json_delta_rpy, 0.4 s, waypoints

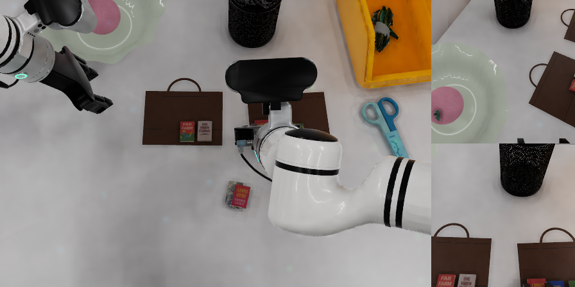R 421 -80 27, 49 1 -87, 2 -100 0, 20. L 468 156 82, 20 -31 -93, -90 -44 -5, 39. Camera 99 0 785, 37 -1 -93, -3 -100 0

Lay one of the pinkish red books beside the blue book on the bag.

{"right": {"position": {"x": -0.5, "y": 0.3, "z": -4.3}, "rotation": {"roll": 0.1, "pitch": 0.1, "yaw": 0.1}, "grip": 0.23}, "left": {"position": {"x": 0.0, "y": -0.1, "z": -0.1}}}
